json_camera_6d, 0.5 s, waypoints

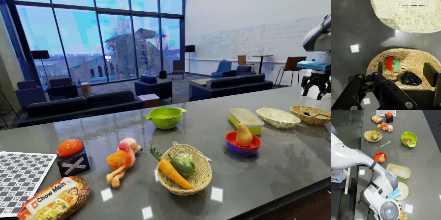R 765 -68 834, -6 93 35, -18 -36 92, 69. Camera 421, -5 -94 -35
{"arm": {"position": [0.765, -0.068, 0.834], "rotation": [-0.982, 0.014, -0.190, -0.182, -0.359, 0.916], "gripper": 0.069}}

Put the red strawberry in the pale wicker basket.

{"arm": {"position": [0.790, -0.042, 0.849], "rotation": [-0.913, 0.156, -0.377, -0.407, -0.292, 0.865], "gripper": 0.069}}
